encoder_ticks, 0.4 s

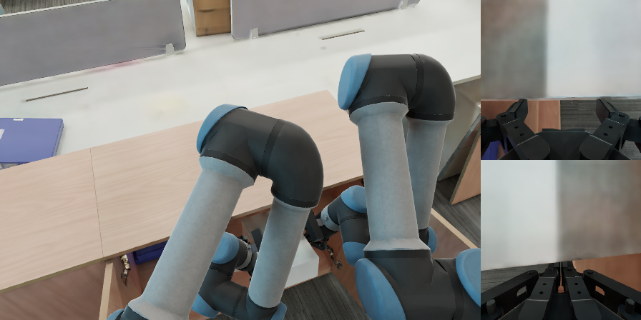R joints -200 -25 146 -218 -72 -109, 359 -151 245, 20 27 -94, 98 -2 20, 1. L joints -225 -20 138 -231 -102 46, 342 30 239, 13 -41 -90, -99 2 -14, 85. Camera -65 233 1263, 61 -22 -76, -35 -94 0
-222,1767,3711,-429,1233,811,1,-510,1822,3622,-579,890,2567,85

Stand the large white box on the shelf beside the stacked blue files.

-233,1817,3684,-465,1242,808,0,-519,1854,3584,-587,903,2571,85
